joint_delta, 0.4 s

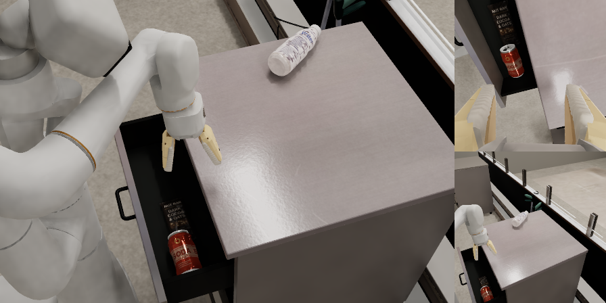R joints -24 -9 66 94 -8 95 -31, 303 -87 59, 4 -22 -97, 95 -28 11, 88. Camera 111 -797 1018, 22 58 -78, 93 -36 0

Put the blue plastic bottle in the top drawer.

R515523506475489498537505
